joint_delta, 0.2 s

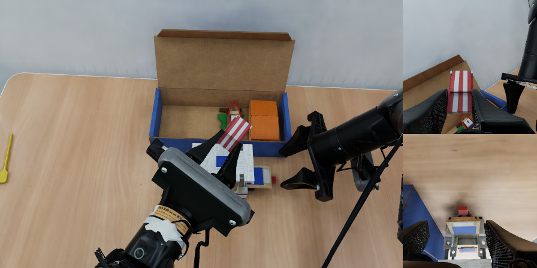R joints -19 106 -59 39 65 53, 307 -112 58, 1 58 -81, -100 1 0, 63. L joints -38 64 -5 -12 -52 27, 258 7 201, 89 -46 -4, -44 -83 -35, 27. Camera -30 23 655, 56 4 -83, 7 -100 0

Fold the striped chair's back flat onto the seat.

R495496499492518496501 L240429489052511512473
